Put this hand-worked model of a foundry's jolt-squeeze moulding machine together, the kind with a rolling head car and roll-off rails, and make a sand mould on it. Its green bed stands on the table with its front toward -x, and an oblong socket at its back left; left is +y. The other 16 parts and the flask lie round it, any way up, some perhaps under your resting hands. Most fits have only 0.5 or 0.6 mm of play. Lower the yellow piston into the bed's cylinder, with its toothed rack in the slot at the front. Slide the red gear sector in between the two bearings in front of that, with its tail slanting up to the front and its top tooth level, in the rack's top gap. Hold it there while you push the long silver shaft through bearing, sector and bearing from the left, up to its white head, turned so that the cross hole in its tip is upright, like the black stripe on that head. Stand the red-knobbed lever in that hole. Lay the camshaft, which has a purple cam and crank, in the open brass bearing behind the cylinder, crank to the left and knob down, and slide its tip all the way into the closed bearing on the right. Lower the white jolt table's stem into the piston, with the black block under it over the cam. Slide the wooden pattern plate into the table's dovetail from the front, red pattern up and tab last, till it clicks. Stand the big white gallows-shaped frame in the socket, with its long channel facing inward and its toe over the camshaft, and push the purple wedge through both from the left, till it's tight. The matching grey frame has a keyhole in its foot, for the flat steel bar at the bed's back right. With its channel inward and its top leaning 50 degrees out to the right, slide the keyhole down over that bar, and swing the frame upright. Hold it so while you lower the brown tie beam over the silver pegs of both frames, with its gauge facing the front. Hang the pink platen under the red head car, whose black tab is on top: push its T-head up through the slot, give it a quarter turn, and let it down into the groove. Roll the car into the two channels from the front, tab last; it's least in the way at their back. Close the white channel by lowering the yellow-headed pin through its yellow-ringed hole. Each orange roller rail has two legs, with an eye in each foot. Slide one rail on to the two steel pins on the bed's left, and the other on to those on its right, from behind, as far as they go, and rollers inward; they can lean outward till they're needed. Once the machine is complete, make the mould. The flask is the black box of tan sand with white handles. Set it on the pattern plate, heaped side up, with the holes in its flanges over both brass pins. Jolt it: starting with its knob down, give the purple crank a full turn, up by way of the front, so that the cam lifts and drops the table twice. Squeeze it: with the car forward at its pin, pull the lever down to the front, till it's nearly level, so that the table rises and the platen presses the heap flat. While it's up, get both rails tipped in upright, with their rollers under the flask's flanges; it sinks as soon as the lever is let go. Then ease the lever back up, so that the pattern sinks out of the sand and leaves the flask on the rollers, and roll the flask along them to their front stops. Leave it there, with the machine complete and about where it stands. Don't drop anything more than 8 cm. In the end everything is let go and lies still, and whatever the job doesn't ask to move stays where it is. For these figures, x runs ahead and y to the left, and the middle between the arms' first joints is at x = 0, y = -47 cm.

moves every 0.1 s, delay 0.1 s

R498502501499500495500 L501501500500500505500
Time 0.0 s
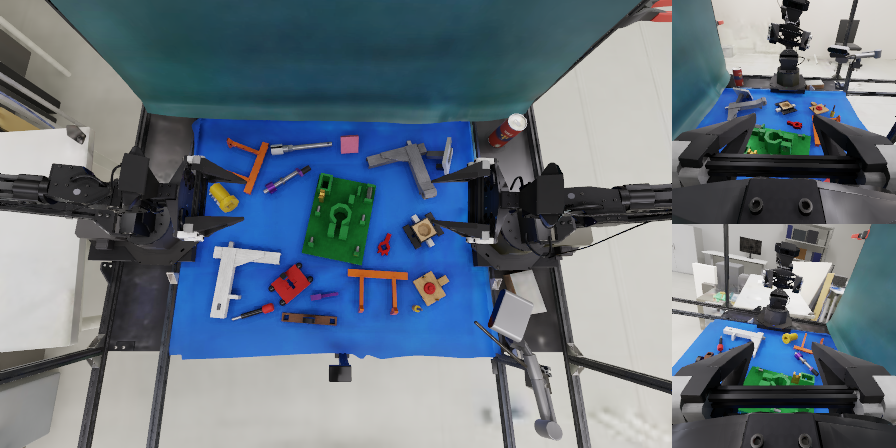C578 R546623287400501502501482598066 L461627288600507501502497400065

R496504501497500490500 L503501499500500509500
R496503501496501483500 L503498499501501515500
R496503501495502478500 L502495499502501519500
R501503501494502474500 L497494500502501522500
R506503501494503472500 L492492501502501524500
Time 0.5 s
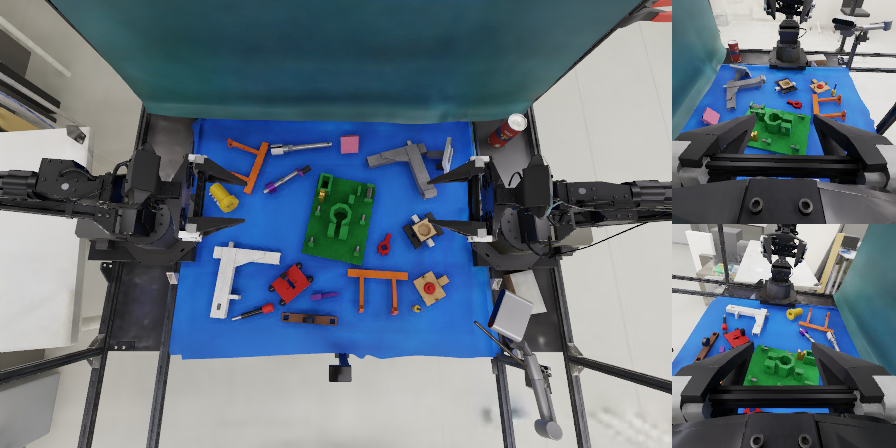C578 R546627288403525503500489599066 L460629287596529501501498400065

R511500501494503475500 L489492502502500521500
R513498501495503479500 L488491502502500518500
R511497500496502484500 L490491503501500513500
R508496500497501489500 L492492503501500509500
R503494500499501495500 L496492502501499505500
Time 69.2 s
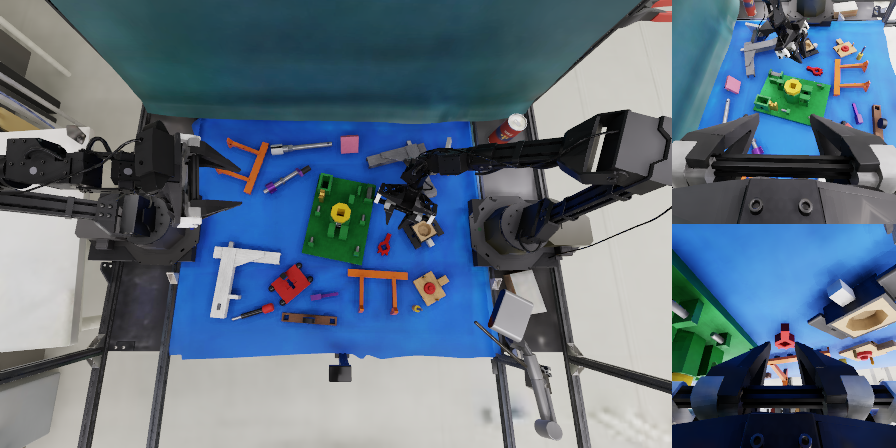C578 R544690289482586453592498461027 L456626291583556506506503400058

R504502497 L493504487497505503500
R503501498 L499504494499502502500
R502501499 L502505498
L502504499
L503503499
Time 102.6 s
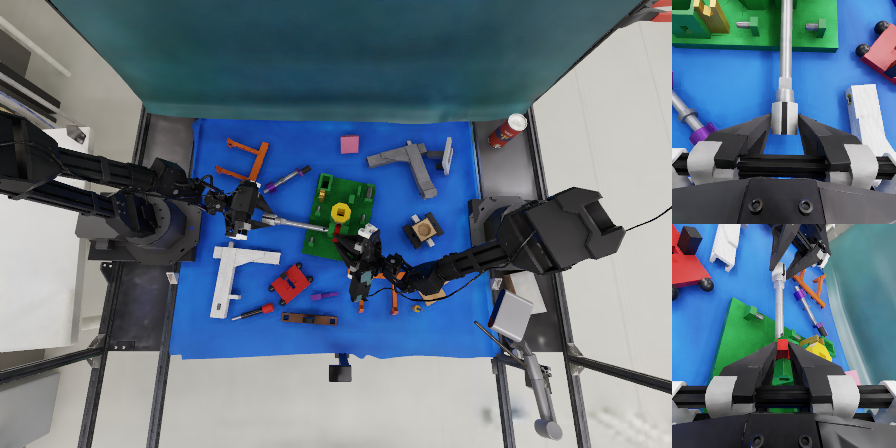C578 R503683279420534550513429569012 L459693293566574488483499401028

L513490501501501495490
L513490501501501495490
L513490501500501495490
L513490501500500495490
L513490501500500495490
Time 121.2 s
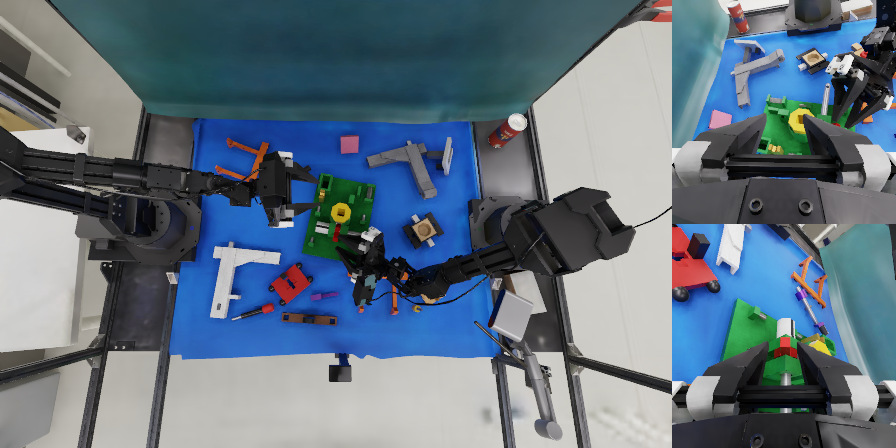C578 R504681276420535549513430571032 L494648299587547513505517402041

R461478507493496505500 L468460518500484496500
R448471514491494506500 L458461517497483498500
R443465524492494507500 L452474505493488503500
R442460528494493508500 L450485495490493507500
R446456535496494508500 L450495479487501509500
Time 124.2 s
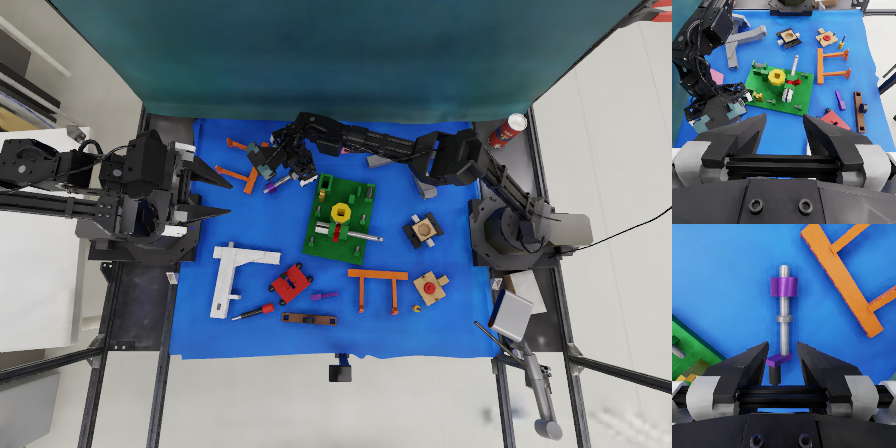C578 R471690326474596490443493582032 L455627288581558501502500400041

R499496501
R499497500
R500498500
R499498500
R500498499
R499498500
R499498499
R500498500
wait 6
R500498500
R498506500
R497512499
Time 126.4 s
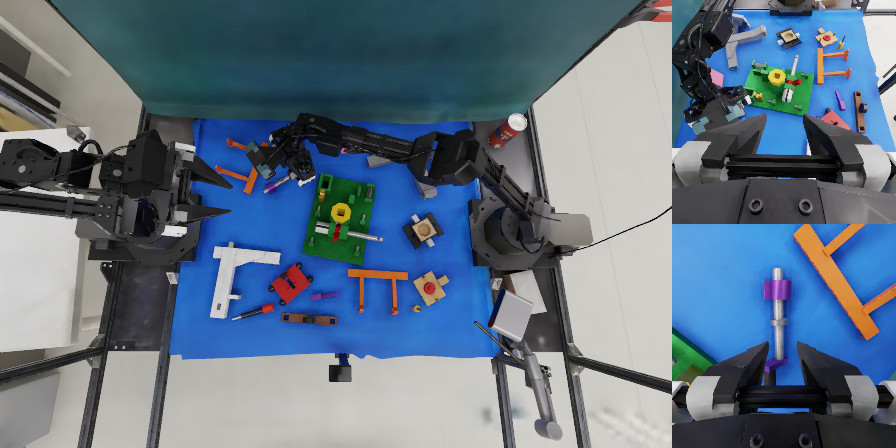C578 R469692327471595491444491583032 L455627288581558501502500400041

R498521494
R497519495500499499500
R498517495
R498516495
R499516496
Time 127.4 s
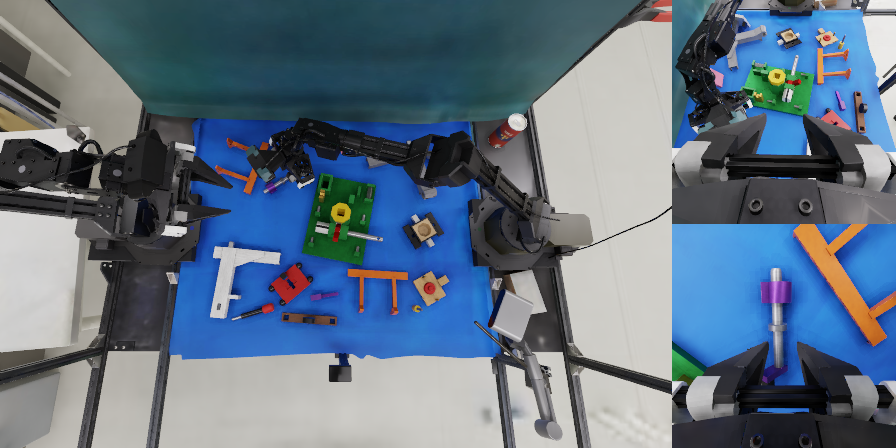C578 R468696327471595491444491583032 L455627288581558501502500400041

R500509495
R500505497
R501503499
hold
hold
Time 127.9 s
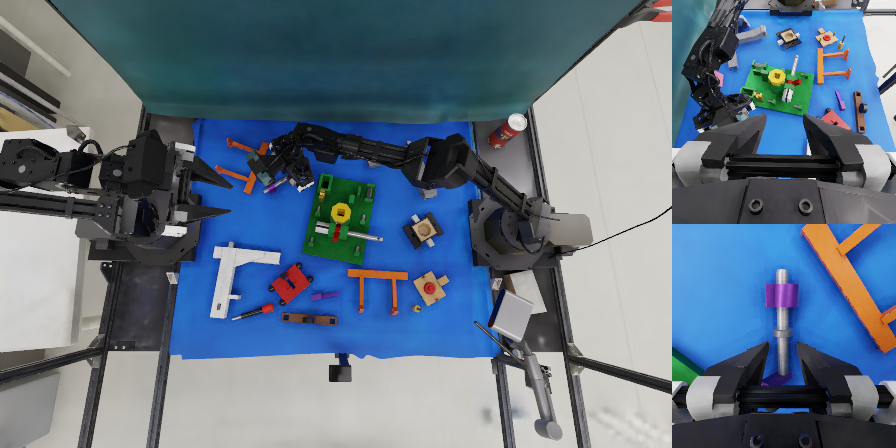C578 R468698326473596490444492582032 L455627288581558501502500400041

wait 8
R500500500500500501468
R500500500500500500468
R501501500500500500482
R500499500500500500491
R500499500500500500491
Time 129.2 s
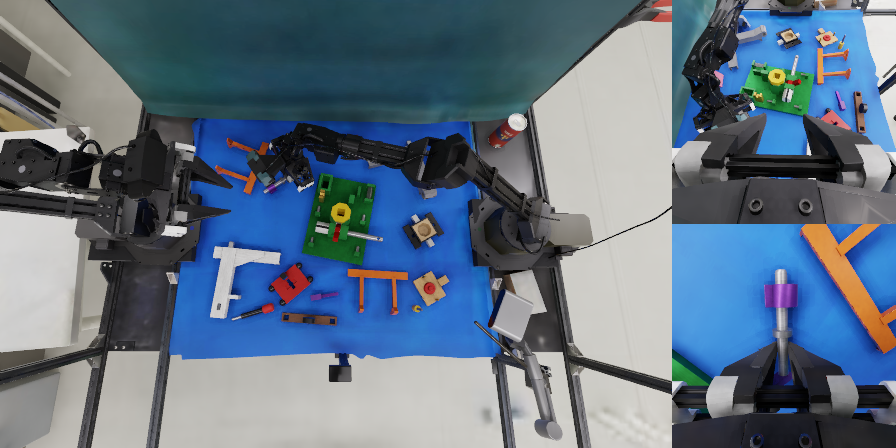C578 R468698326472596491444492582010 L455627288581558501502500400041

R501500500500500500491
hold
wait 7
R500488500 L500500500500500500493
R500477500 L500500500500500500493
R500457494499495502491
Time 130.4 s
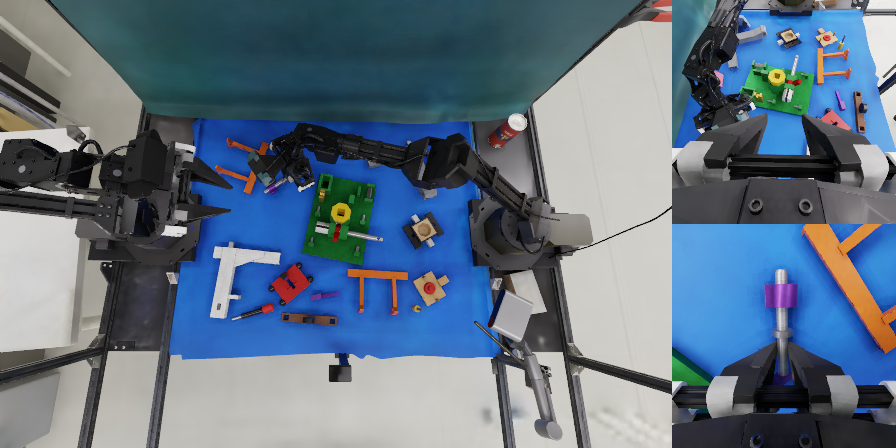C578 R469698325474596490443493582010 L455627288581558501502500400037

R498438489499490505491
R500424479499484509491
R503420472498479510491
R508423466497476510491
R513430460497474510491
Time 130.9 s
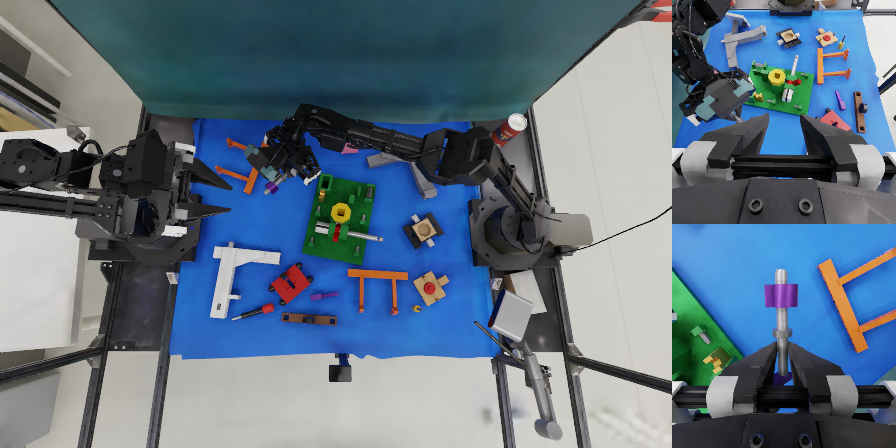C578 R472673318471594480425491565010 L455627288581558501502500400035

R516433458497474511491
R518434458496474511491
R522436459496474511491 L504499513507498498500
R525438460497473512491 L507497526514496496500
R528440459497473513491 L510494546525494494500
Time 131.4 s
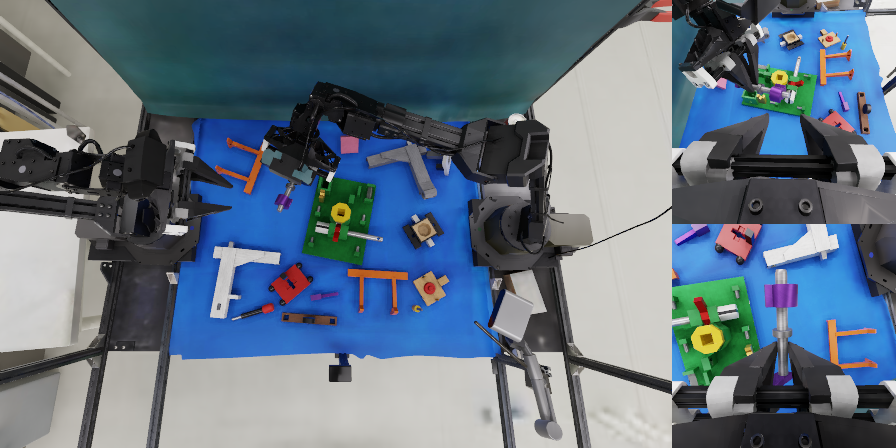C578 R480649304469589466408481534010 L455627290582557505502505400035

R530441458497474513491 L510493560533493493500
R532443459497474514491 L505489570540493494500
R534446459497473514491 L501487573545493497500
R532454464497477513491 L501484567548495500500
R528462469497480511491 L503482559550498503500
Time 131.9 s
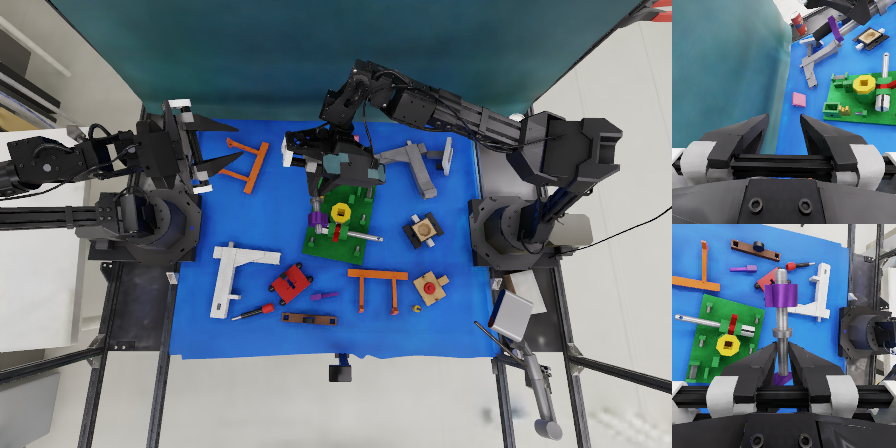C578 R494625289468581451408461495010 L458622317584536540513558420035

R521473476497485508491 L515480541549506502500
R516481482497489505491 L525481527548512502500
R508491488498494502491 L539485506542520500500
R502497491498497501491 L546487491535525496500
R499500493 L550491474527530493500
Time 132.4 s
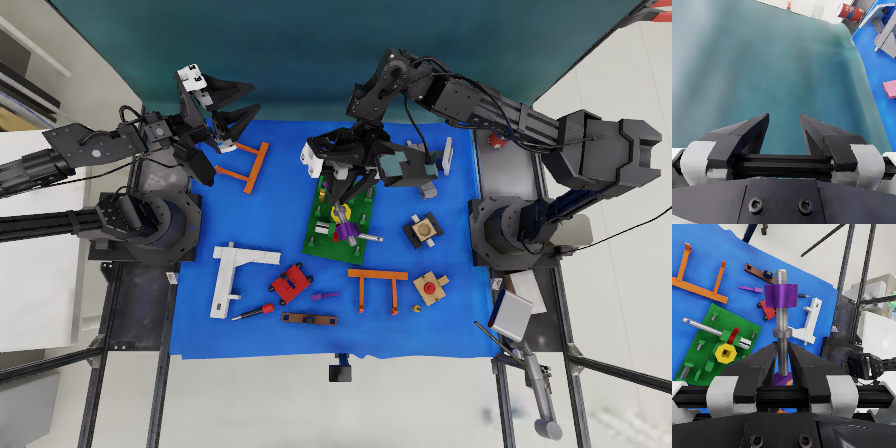C578 R502615282469577444415451480010 L472615330593504537502599485035

R498500494 L550491465523534490500
R498500494 L544495455517536487500
R498500494 L537497451513537485500
R498501496 L525501448508538483500
R498501498 L516503447504538482500
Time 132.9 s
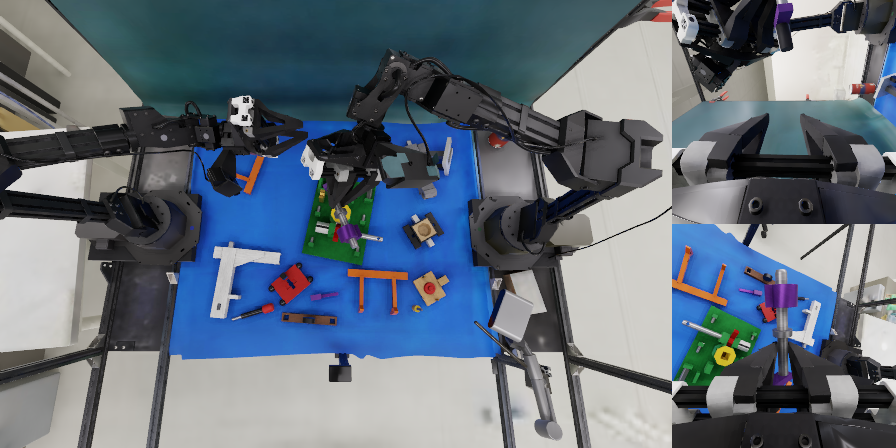C578 R502614281470576443415451480010 L490617314598486488515599507035

L505503453501534483500
R498501500 L499503463499529484500
R499502500 L495499475498521487500
L494497483497515490500
R499502500 L495495491498508494500
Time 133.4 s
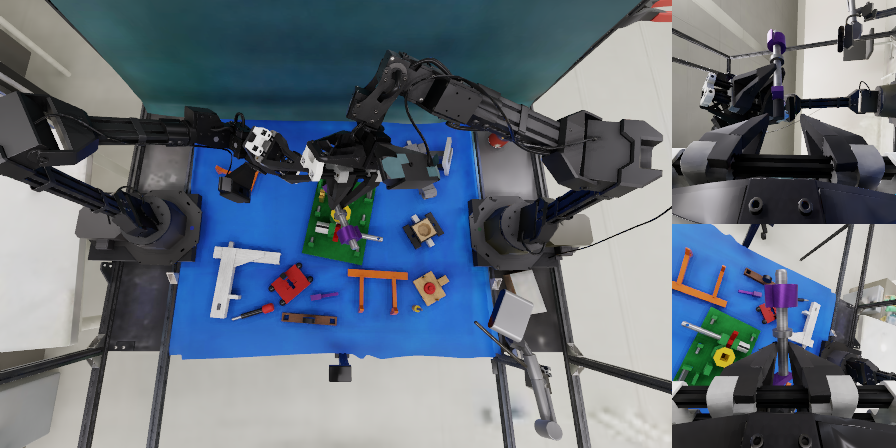C578 R502614280470576443415451480010 L492622297578468447536593497035

L497493495499503496500
R499502500 L499492498
L499492499
L499491499
L499491499
L499492499
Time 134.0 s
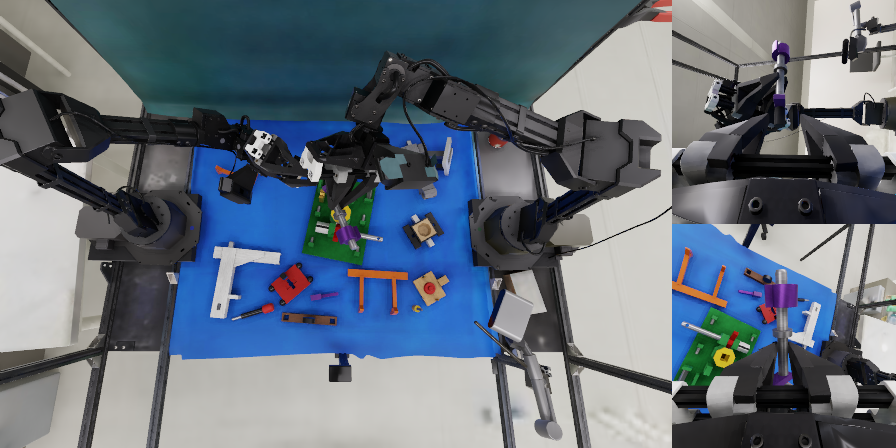C578 R502615280470576442415451480010 L492622296575465443539592494035

L499493500
L499495500
L499496500
hold
hold
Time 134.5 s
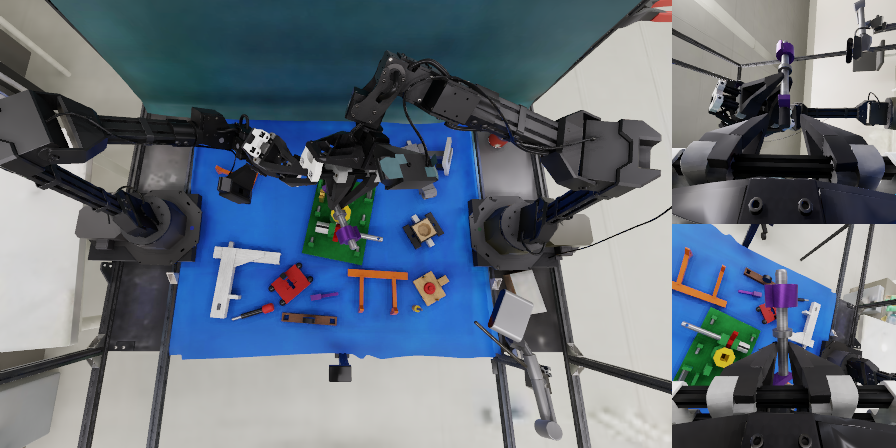C578 R502615280470576442415451480010 L492621296574464444540591494035

hold
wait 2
L506497495
L512495491
L512495490501501501500
L511496491
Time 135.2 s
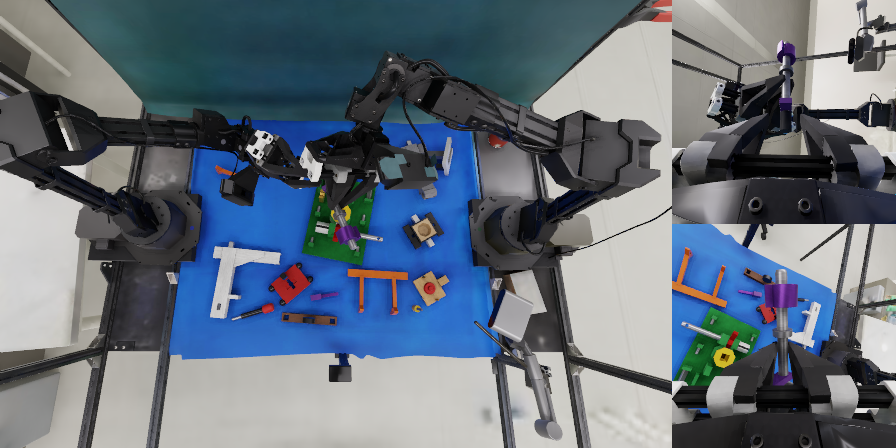C578 R502615280470576442415451480010 L494619293574464443540592494035

L510496495
L509496495
L508497495
L507498495
L507499496500500501500
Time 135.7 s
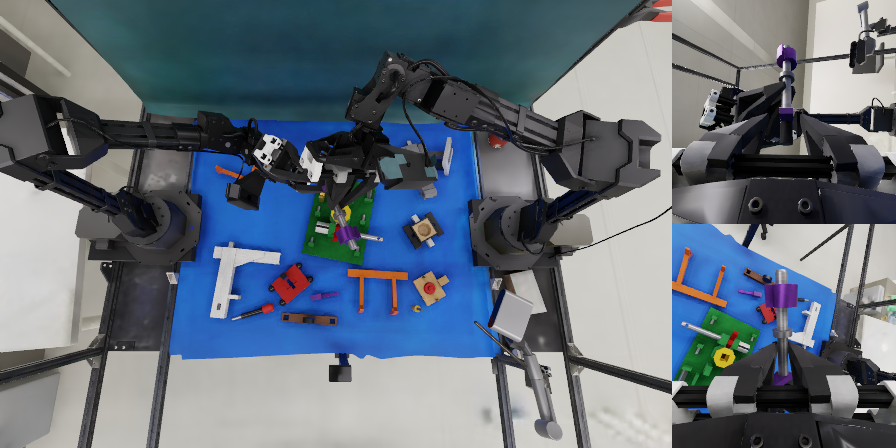C578 R502615280470576442415451480010 L497617291574465443539592494035

L505499498
L505500498
L505500499
L503501499
L502501500
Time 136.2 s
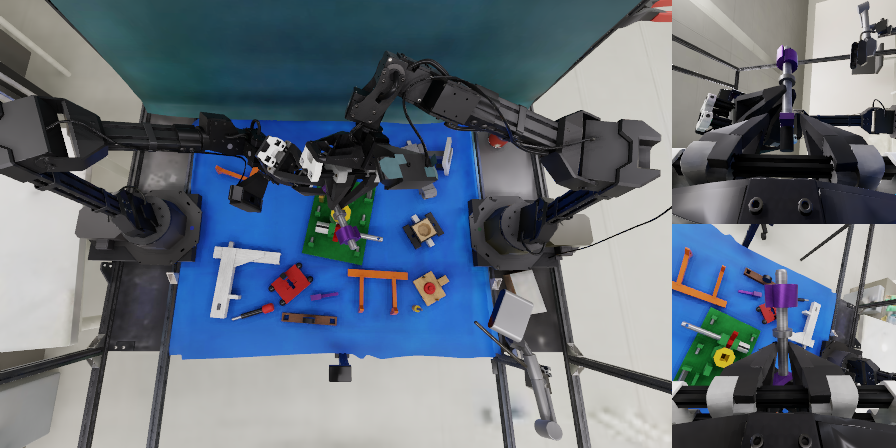C578 R502615280470576442415451480010 L499616289574465442539592494035

L502502500
L502502501
L502502501
hold
L501502501
L501503500
hold
L501501500500501500465
L500500500500501500465
L499500500500500500480
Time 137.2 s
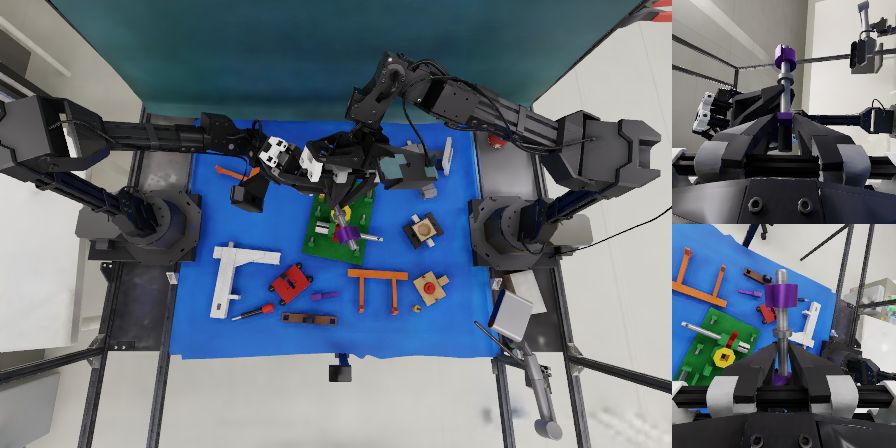C578 R502615280470576442415451480010 L500617289574465442539592494018

L499499500500500500485
L499500500500500500485
L499500500500500500485
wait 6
R500500500500500500516
R500501500500500500516
R500501501500500500513
hold
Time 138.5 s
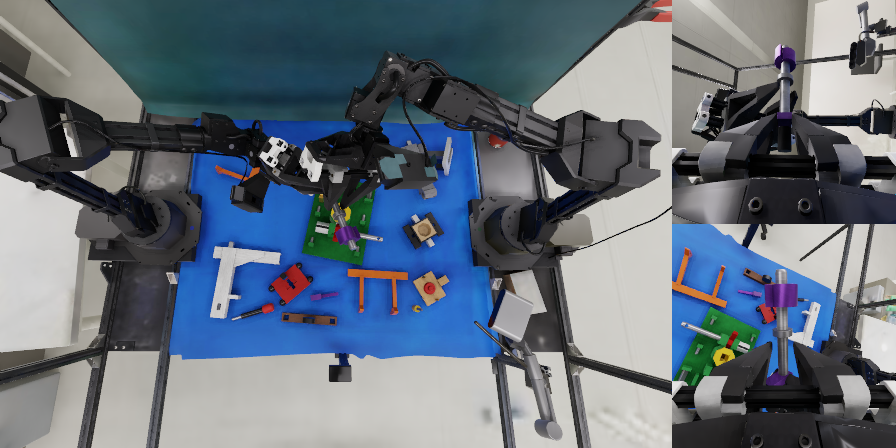C578 R502615280470576442415451480025 L500617289574465442539592494016

hold
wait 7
R504490508
R509478516
R514467514501511499500
R516465509501522498500
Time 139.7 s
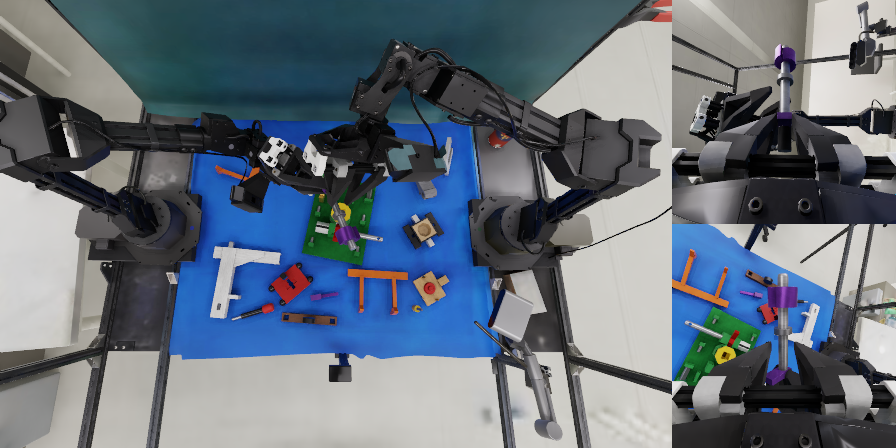C578 R504610283469576443414452483025 L500617289574465442539592494016

R521465496500531501500 L498504503494501508490
R525470485499536502500 L497506507489501515490
R528477481496537505500 L494512512481501525490
R530482484494536507500 L491517517476500531490
R533488491491534508500 L489521521471498535490
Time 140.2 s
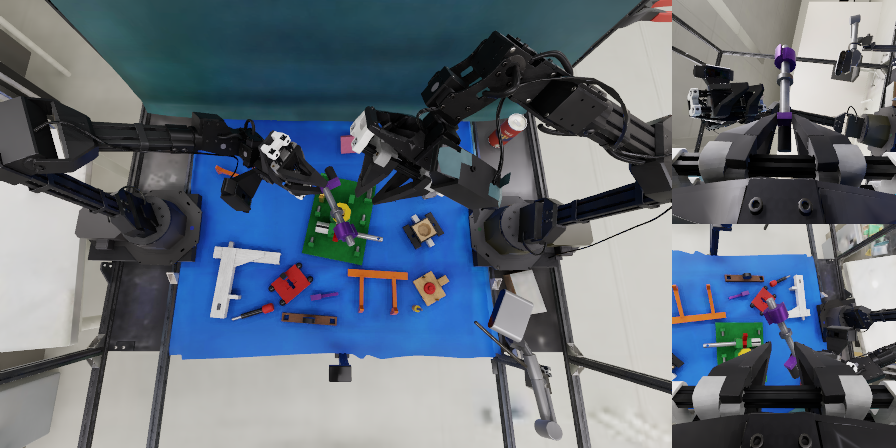C578 R516597278442573464419451532025 L497620292581474447512595472016

R534494497489534509500 L487524522469496536490
R535505502486532508500 L487531522468494536490
R535512505484531508500 L488537524468491536490
R534525510481530505500 L490547524468488536490
R533535513480529503500 L491555523469486536490
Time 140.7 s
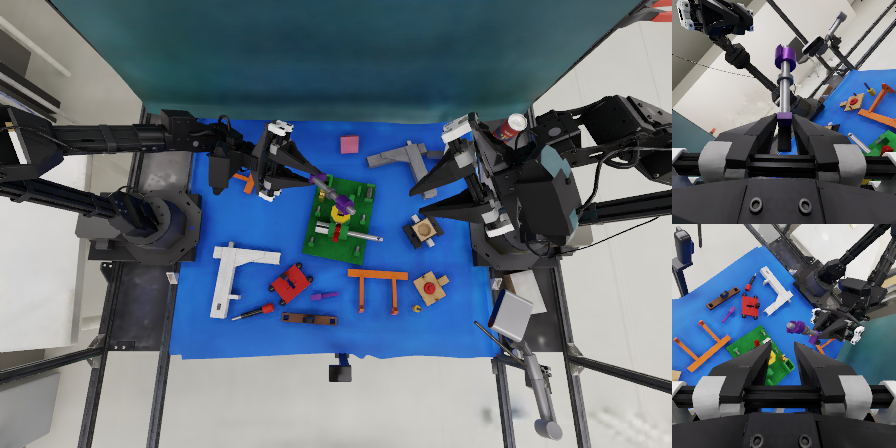C578 R534598278421559484454458578025 L492633301593500463470561426016

R531550517479528499500 L491564523474485535490
R530559519478528497500 L491570522478485534490
R525558518480525496500 L489575520481485532490
R522553516484521496500 L487578518484485531490
R514541512489516497500 L486571514488487526490
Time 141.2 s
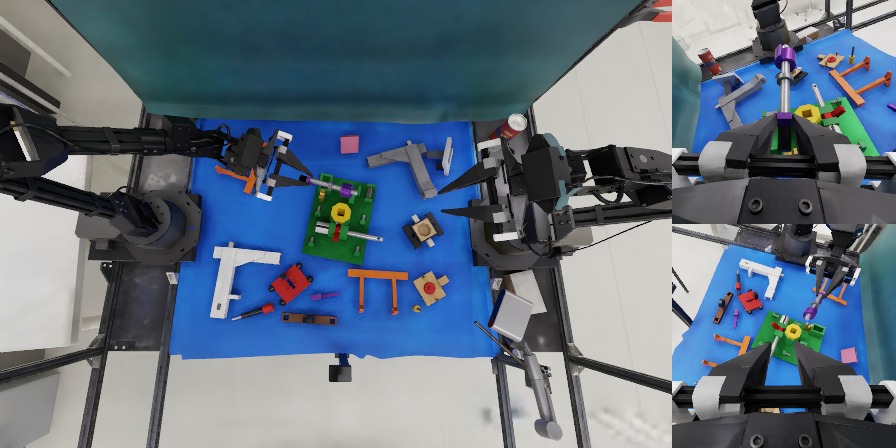C578 R549619285418557498492491599025 L488661309591536479473513405015

R509532510492512498500 L486562511491490521490
R502519506497506498500 L491547506495494513490
R498510503 L495535504498497506490
R496506502 L497524502
R495505502 L498518500
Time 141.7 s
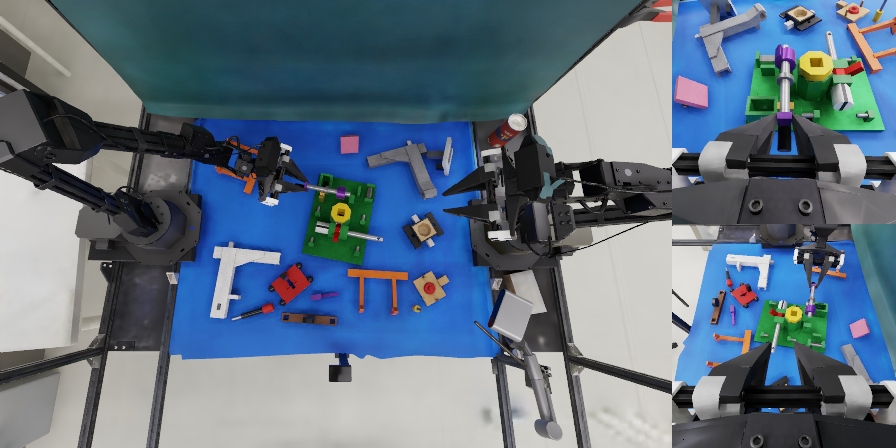C578 R552626287418558502502499600025 L485679312585550485481502402015

R495504502 L498512501
R495504501 L498508500
R495504501 L498507501
R497503500 L499506500
R498501500 L499505500
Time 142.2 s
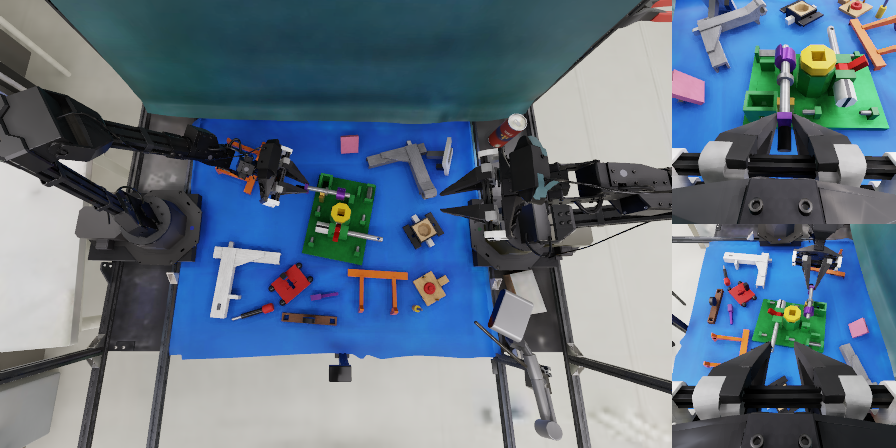C578 R552627287419559503502498600025 L485680312585550485482501402015

L498505500
L498505500
L499503500
L499502499
hold
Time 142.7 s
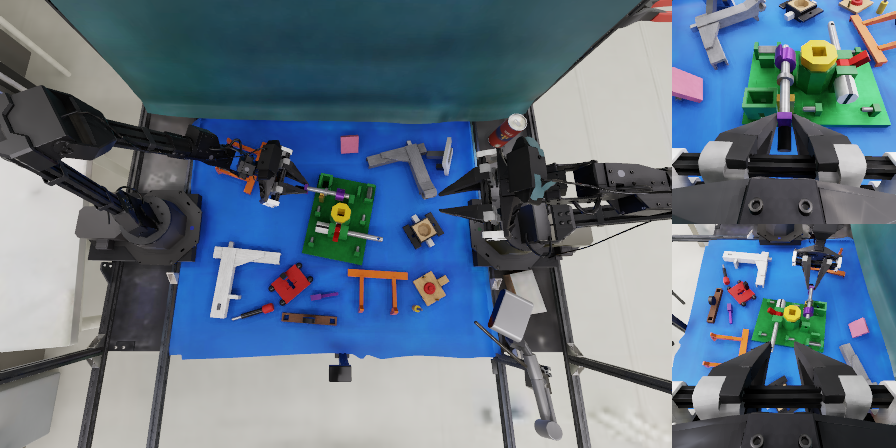C578 R551627287419559503502498600025 L485682312585551484481501402015

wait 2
L499502500
L499504501499500501490
L499506500
L499506500
L501503500
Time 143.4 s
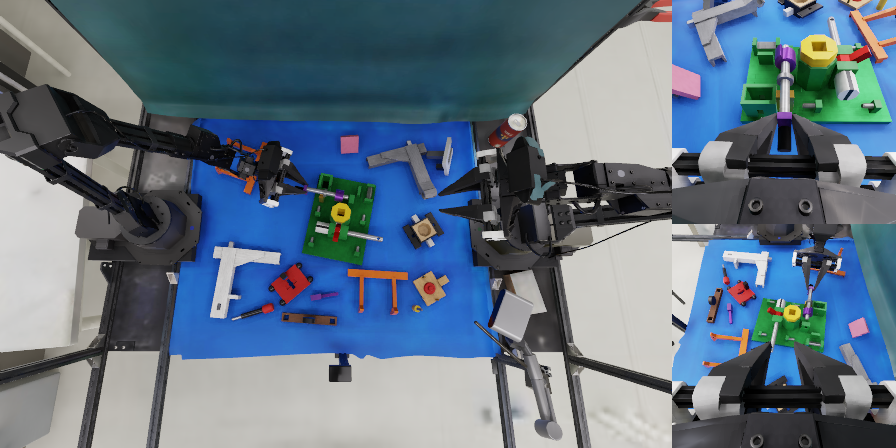C578 R551627287419559503502498600025 L484683312584551483480500402015

hold
hold
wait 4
L501500499
L501501499
L501501499
